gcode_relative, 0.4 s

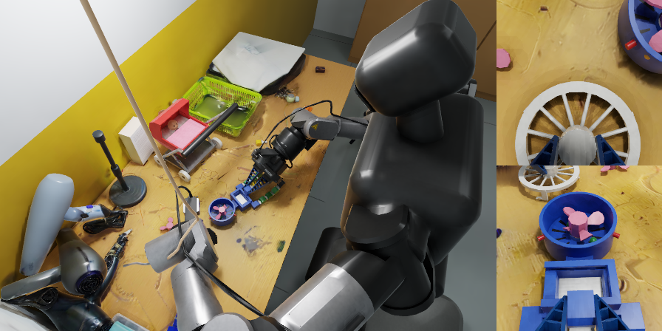R 347 15 50, 35 75 -57, 90 -43 0, 18. L 402 236 36, 24 -35 -91, -83 -56 0, 26. Camera 118 469 866, 27 -53 -81, -89 -45 0

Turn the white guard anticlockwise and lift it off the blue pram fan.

T1 G91 G1 X0.0 Y0.0 Z0.0 A0.0 B0.0 C0.0 S0.0
T2 G91 G1 X0.1 Y-0.2 Z-2.0 A0.0 B0.0 C0.0 S0.0
